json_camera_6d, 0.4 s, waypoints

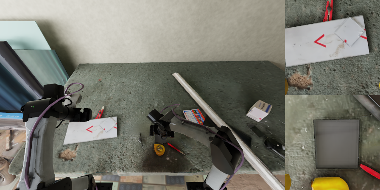R 121 249 775, 5 49 87, 100 3 -7, 94. L -328 104 611, -2 25 97, 100 0 2, 94. Camera 822, -1 -71 -71
{"right": {"position": [0.121, 0.249, 0.775], "rotation": [0.065, -0.870, 0.489, 0.997, 0.033, -0.073], "gripper": 0.094}, "left": {"position": [-0.328, 0.104, 0.611], "rotation": [0.000, -0.969, 0.249, 1.000, 0.005, 0.021], "gripper": 0.094}}

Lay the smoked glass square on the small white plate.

{"right": {"position": [0.125, 0.244, 0.768], "rotation": [0.073, -0.872, 0.485, 0.996, 0.038, -0.082], "gripper": 0.094}, "left": {"position": [-0.328, 0.104, 0.611], "rotation": [0.000, -0.969, 0.249, 1.000, 0.005, 0.021], "gripper": 0.094}}
